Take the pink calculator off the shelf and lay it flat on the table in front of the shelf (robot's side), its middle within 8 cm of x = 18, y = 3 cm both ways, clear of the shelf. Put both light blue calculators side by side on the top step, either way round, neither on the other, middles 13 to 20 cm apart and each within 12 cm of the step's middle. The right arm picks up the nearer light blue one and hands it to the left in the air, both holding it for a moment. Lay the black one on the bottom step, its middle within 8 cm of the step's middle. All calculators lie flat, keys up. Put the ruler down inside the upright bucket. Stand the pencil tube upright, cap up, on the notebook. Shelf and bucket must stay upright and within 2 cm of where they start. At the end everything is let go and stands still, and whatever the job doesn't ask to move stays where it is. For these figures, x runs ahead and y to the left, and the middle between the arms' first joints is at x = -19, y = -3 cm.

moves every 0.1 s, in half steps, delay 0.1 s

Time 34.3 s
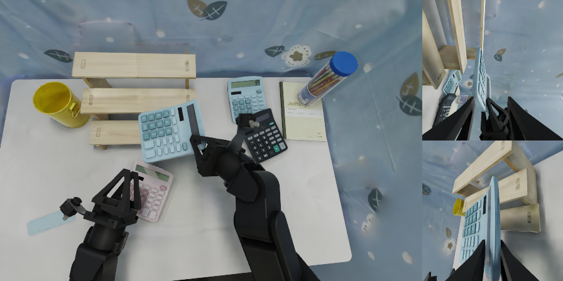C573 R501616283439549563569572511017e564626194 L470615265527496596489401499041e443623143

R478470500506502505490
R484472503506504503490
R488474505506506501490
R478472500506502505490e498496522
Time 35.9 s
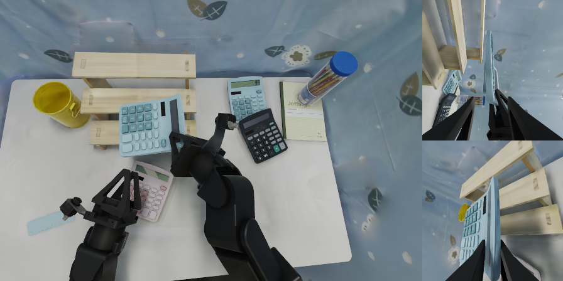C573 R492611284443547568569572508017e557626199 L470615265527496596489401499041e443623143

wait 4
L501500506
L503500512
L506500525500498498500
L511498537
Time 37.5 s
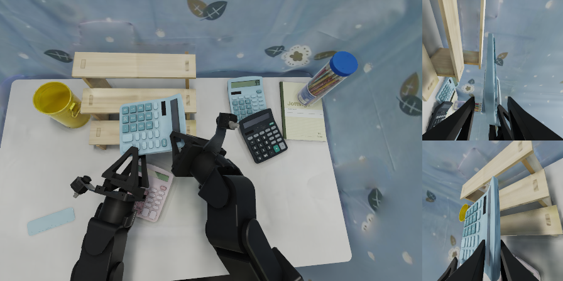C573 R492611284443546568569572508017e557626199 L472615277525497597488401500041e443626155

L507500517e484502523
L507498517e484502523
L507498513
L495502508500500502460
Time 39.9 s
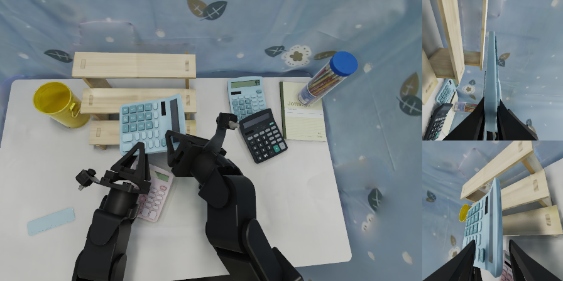C573 R492610283443547568569572508041e557626199 L474615280525498597488401501012e441627160

R529478470 L475496530
R544474458 L460498543502502500490
R552498476499496490500 L447500554
R556526503496492482500e573486514 L439504559500500504490
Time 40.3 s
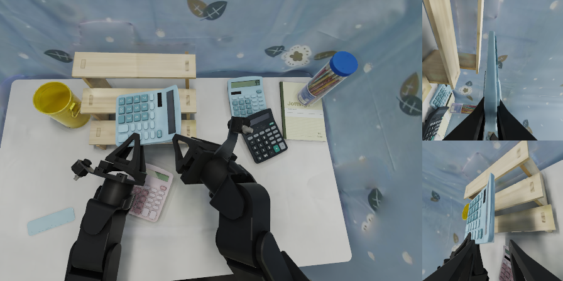C573 R497605279443546568569572509041e561625199 L470614286527496596486401499012e439627165

R547530516495494484500e560486521 L456504544
R543532536498494482500 L460504539
R541542542494492479500 L462508539498502500490
R548552548492492475500 L454506546
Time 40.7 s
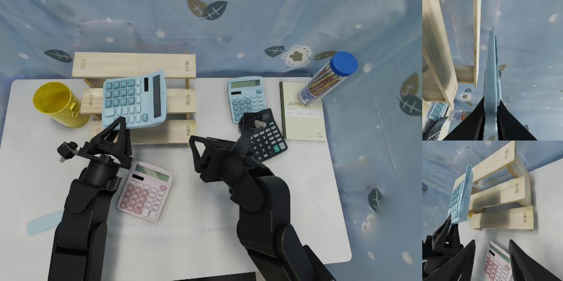C573 R505610282444554563576563514041e573623202 L463613294528496596487401499012e435626173

R558554553494492473500 L448502548500500504490
R554556549492492475500 L452502546
R554554549492492475500 L452504546500500502490
R556552549492492475506 L452502546
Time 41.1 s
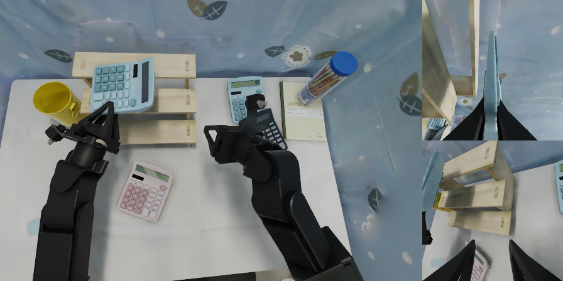C573 R513618290449564557584550519041e583617210 L456613303530496595488401499012e430624181

R556554549492492475506 L450504546498500502490
R554554547492492475500 L452504546
R550558545490492475500 L452504544500500500490
R550558545490492475500 L456506540
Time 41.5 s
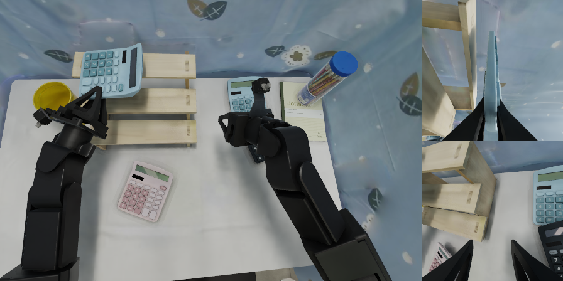C573 R523625300456573552590537525047e590611217 L448613312532495595488401499012e426622189

R552556545490492475500 L459510537498500502490
R556556543490492475500 L470514525
R556558543490492475500 L479514516e503498512
R556556543490492475500 L489518509e509502507
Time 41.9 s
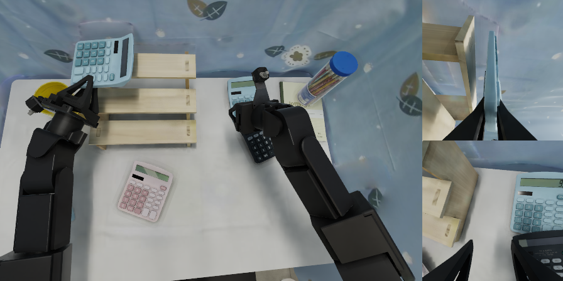C573 R531633309464581546592523532047e594605224 L443614317533495594489401499012e423620195

R555554541492494475500 L493516509
R551548537494496479500e500480528 L503512510
R546544528494496481500 L507508509
R536538523493498485500 L507508507
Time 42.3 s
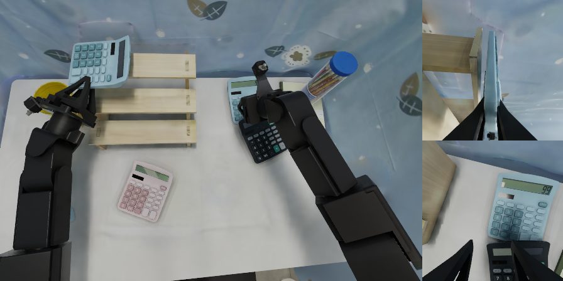C573 R539640316473587541592511537047e595599231 L440617318532496595490401499012e423619195

R528530519495498488500 L510508505
R521520512497500492500 L512504505
R517520508497500494505 L512502505
R517520508497498494505 L512500505
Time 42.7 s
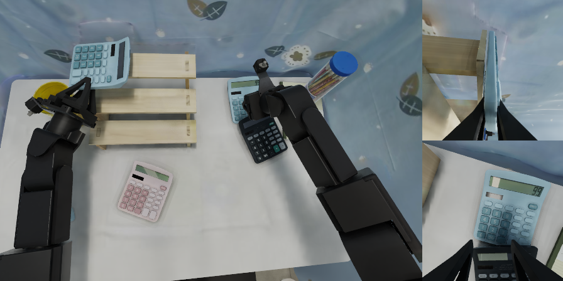C573 R543644319477589539592506539048e595597234 L440618319532496595490401500012e423619196

R519518510497500492500 L512500505
R519518510499500492500 L512500505
R515518509499498494500 L514500505
R515520507497498494500 L514502505
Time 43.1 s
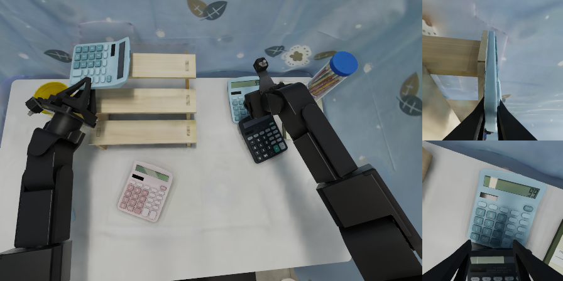C573 R545645321480590538591503541051e594596235 L440619319532496595490401500012e423619196

R515516507497500494500 L514502505
R510512503 L508500503500500498530
R504510498 L504500502500500498530
R502510498 L506500503500500498525
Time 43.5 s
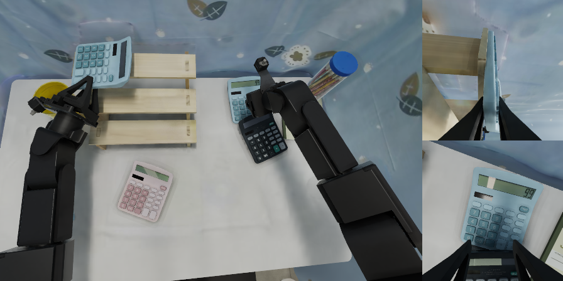C573 R546647323481591538591501541051e594595237 L441619320532496595489401499026e424619196

R502510498 L506504501498500498506
R502510498 L504506500
R502506498
hold
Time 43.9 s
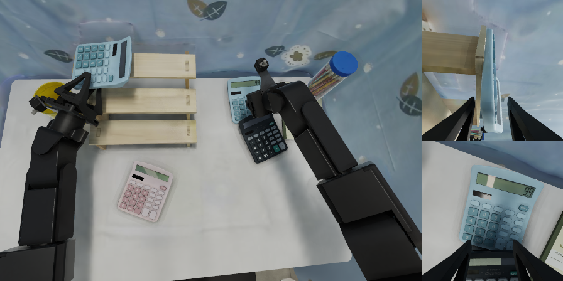C573 R547647322482591537591501541051e594595237 L441618320532495595489401499041e425619197

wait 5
R500506502 L499500494
R498510504 L497500488
R497524506 L490498473
R495530510 L488500459
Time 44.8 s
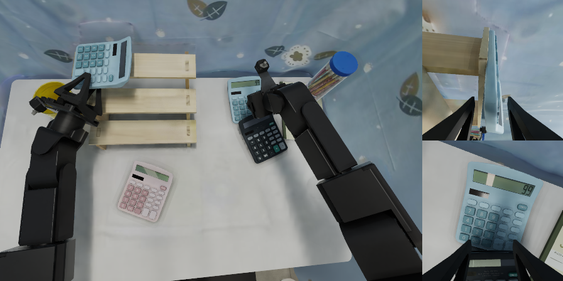C573 R548649323483591537591500541051e594595237 L441619319532496595488401500041e425620196

R492540505 L479502442500500502500
R490542501 L472500435498498504500
R496530498 L458500430491494511500
R499518494498502502500 L452502428487490515500
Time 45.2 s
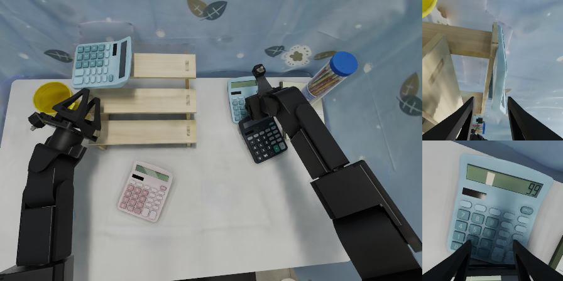C573 R548656324483591538591500541051e591595238 L440622310531500595487401504041e424622187

R494506495 L468490451495496512500
R501506486498506504500 L474492454493496513495
R508506479497512506500 L467504445485492515495
R504508476498508504500 L470494451493494511500e486496453
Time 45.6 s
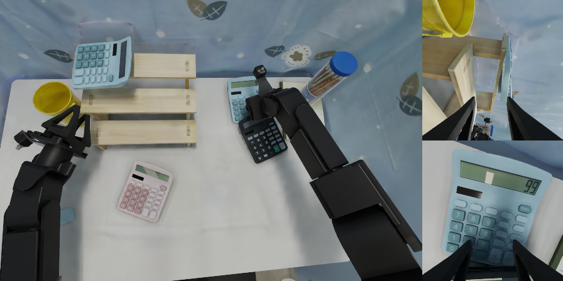C573 R549657324484591538592500538051e591596237 L434625300525511596492401514038e421622177

R501510470497506506500 L468500449489494513500e488496451
R509506471497510508500 L469504443483492513500
R510506475497508506500 L480490454493496509500
R519512468497516508500 L472498449491496513495
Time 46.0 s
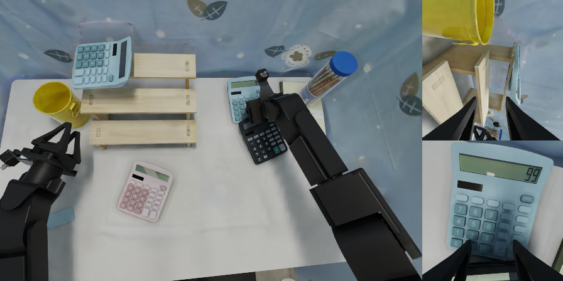C573 R549657321484591538594503533051e592598234 L430628290519523595496403524036e420622168

R523512462497524512500 L463504443484492517495
R517514463495514508500 L472494453491494513500
R517514461495516508500 L474498454489494513500
R517508461499526512500 L471502445485492515500
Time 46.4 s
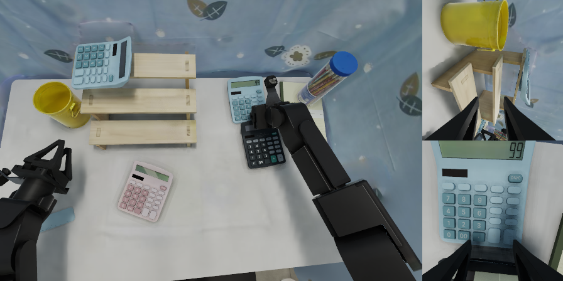C573 R553659317485591539598508521051e594602228 L425631282512535593500406535031e418620160

R516510449499528514500 L464502435482492517495
R517512441499528514500 L464508433480492516495
R511506441501528514500 L467502441482492517495
R507498442503528514500 L471500443482490517500
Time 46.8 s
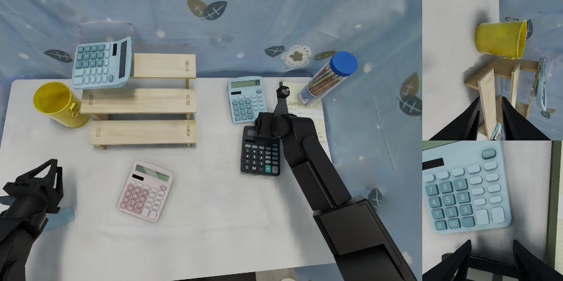C573 R557660309487590542599515500051e596606219 L420636270502549587504413549026e417619154

R501496442503526514500 L470502447480490518500e494492473
R497496442503526514500 L474502450482492517500
R489498441505528514500e476540428 L480502454485492513494
R479500440507528517500e464544425 L482510452481490514494
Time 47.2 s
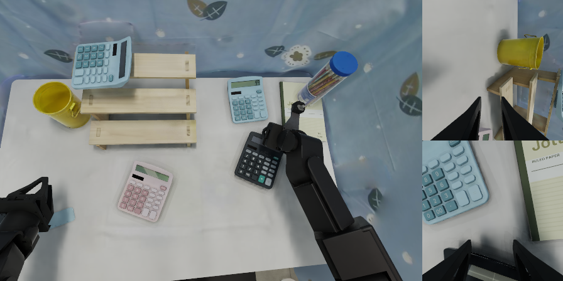C573 R562659300491588547596521479051e596612208 L414639260490562578507422563023e416618150

R469502437507528517496 L482510456481490514494
R476500436505528514500 L489508463483492515500
R473494441507526513500 L489512463481492514495
R469494443509528513500 L499516464481492512500
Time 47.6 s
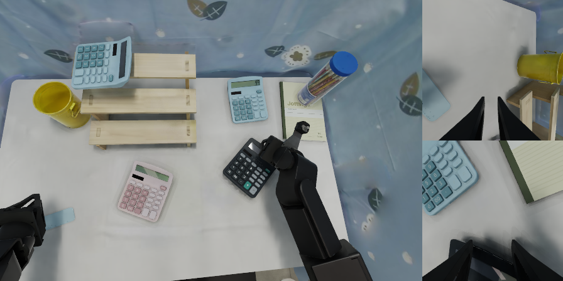C573 R560659290495585553587529461047e589619196 L408643251475572565507434575015e417617148

R467496447509526513500 L501516470483492513495
R466500449507524511500 L506516474483492509500
R481492460503518508500 L506518476481492510500
R493486469503514508500 L502516480481492510500
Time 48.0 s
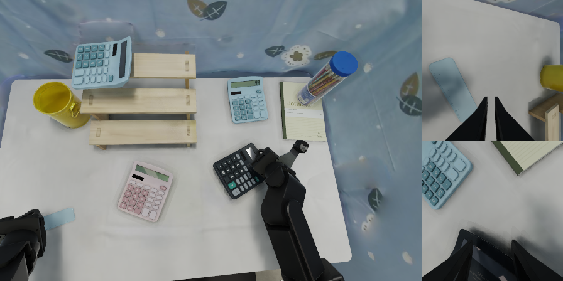C573 R555658282501581558578536448047e580623186 L405648242463578550505448585009e418618149

R516478479505500508500 L503516484483492509500
R524478478505490510500 L500520480483490511500
R533482471507478513500 L503520486485494507500
R545484466509472513500 L508514495492498503500
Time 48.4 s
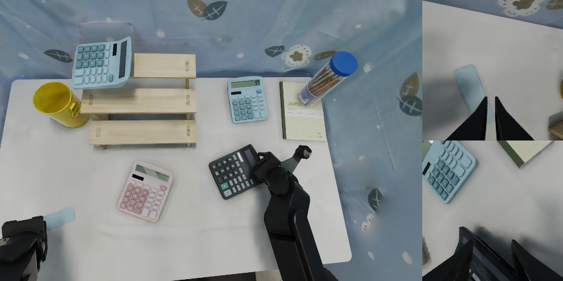C573 R554655280492579561576545453047e581623181 L404651237453581536501459591009e421620152

R550490460509472511500 L504504502
R542490461509470513500 L508502503
R537490463509470513500 L508500505
R541496463507472511500 L508500505
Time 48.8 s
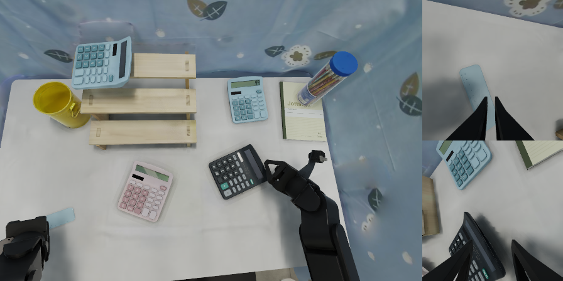C573 R558651275467570563579557477047e594617171 L403653236452581534500462592009e422621153

R537508463505472510500 L508500505
R535514463503472510500 L508500505
R531518465501472510500 L504500504
R527518466503472510500e533474493
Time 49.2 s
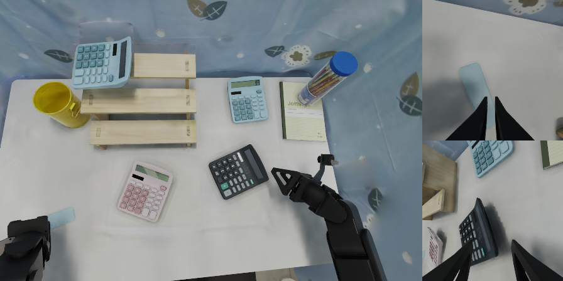C573 R561649270445560558575566502047e605610167 L404653236452581534501462592009e422621153

R519522466503472512494e526480498
R517524467503474512494
R518524477498486504500
R511522485496488504500
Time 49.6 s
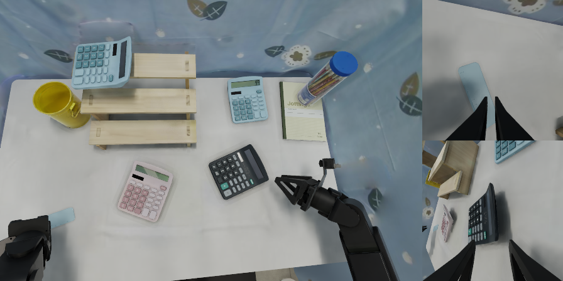C573 R562650265429551548567571522041e610607168 L404653237452581534501462592009e422621153

R495508486503482508500
R501510492503482508500
R506506497501488506500
R506508499502490504500
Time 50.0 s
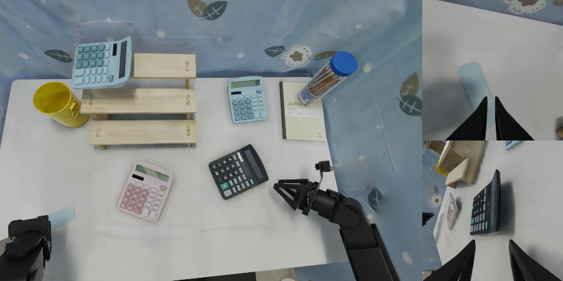C573 R561652262421546540559574531041e611606170 L404653237452581534501462592009e422621153

R501504494503486506500
R504506498502492504500 Le508504503
R508504505 Le508504503
R506498503 L510504501
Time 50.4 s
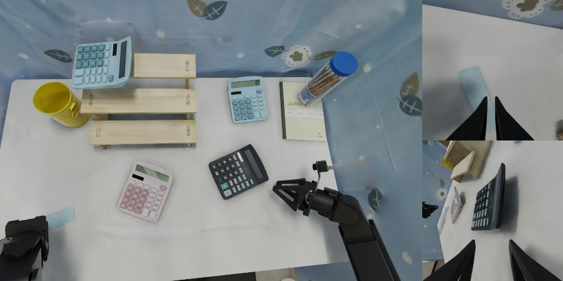C573 R560653260417543535554576536041e612606173 L403652236451580534501462593009e422621153

R504496502
R504494504
R504496502
R504496502
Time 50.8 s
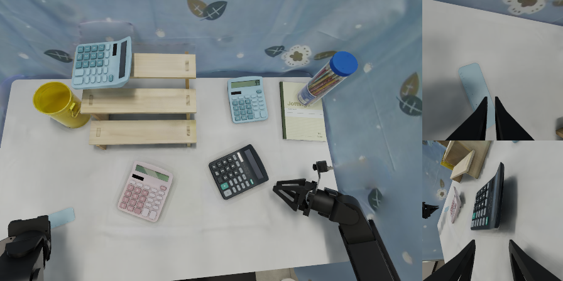C573 R560654260417543535554576536041e612606173 L404653237452581534501462592009e423621153

R502496502
R502498502
hold
hold
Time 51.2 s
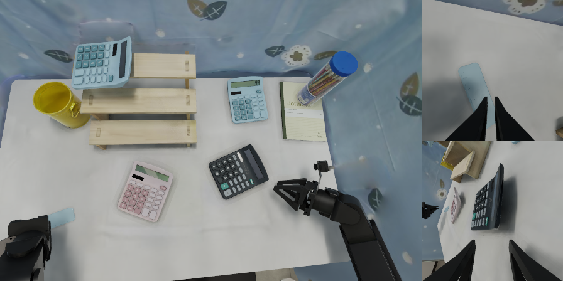C573 R561653261417543535554576536041e612606174 L404653237452581534501462592009e423621153

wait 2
L500506500
L500514500
L500534496
L501548494
L501554486494498499500
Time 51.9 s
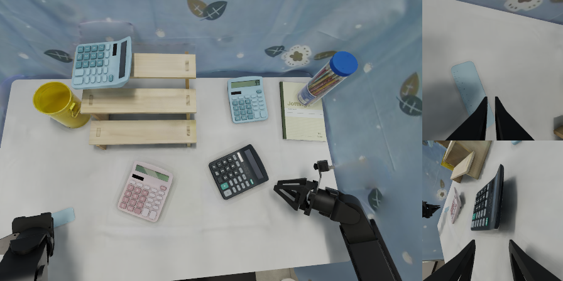C573 R561653261417543535554576536041e612606174 L405655239452580537502459591009e424621153

L500550482492498499500
L497542486
L497536488
L507532487
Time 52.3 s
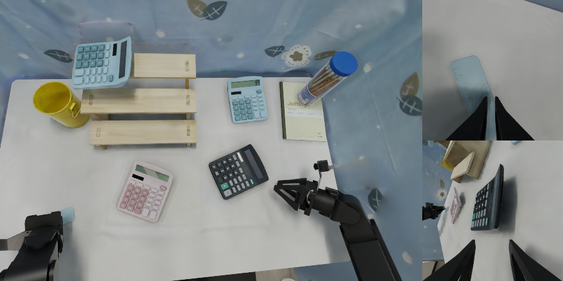C573 R561653261417543535554576536041e612606174 L405663239452580536502460592009e427622152

L515528487
L531526487
L543524486494500495500
R496500502500504498500 L557524489495502493500e548512498
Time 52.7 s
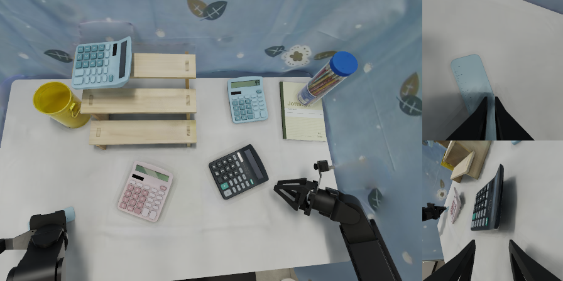C573 R561653261417543535554576536041e612606174 L406664239449578536501459591009e430623152

R493502505500506500500 L567524490493502493500e552512499
R481504506500512500500 L575526493495502492500
R475506512500518500500 L571524494495504492500
R459504510504514504500 L569526492493504491500
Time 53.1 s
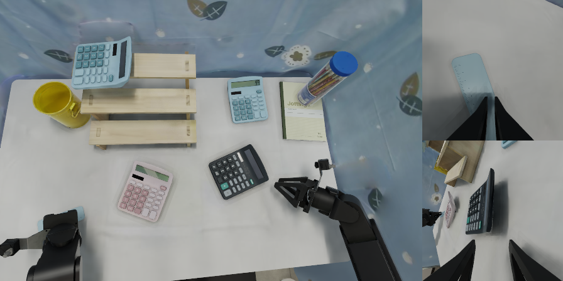C573 R562654264421545540559575531041e611606174 L413664240447577536501459591009e438625153

R453514504502508504500 L571526492493504489500
R457518506 L571526492493504491500
R457518512 L573526492493504491500
R452518522 L559508491493504489500
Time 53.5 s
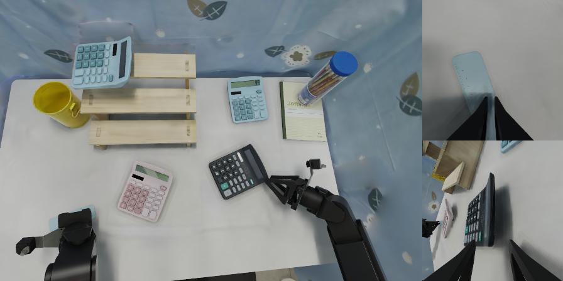C573 R556657266423544545560575529041e606610173 L421664241447577536501458591008e443626154

R454522524 L539488487493504491500
R463520513498502502495 L523468492494502495500
R473514506498502502495 L512448501
R482508500500500502495 L505444512506502499500
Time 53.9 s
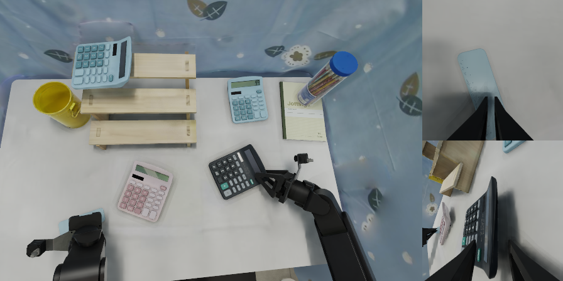C573 R550659270423544546559575529038e602613177 L428662237451582530500466594008e446626155

R486506503 L498448518510502501500
R488504501500500500464 L493468509506502503500
R486502501500500502466 L493484505
R486502499500500502481 L493490505
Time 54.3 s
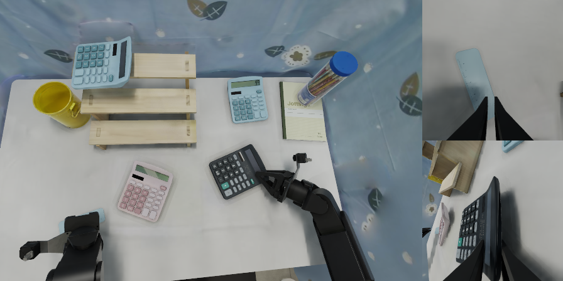C573 R549660271422543546559575529018e602614177 L430656238453582532500463593008e446627156

R488510495498500500485 L492490505
R490510495498500500485 L492490505
R492510495498500500485 L492490505
R497502492 L492492505
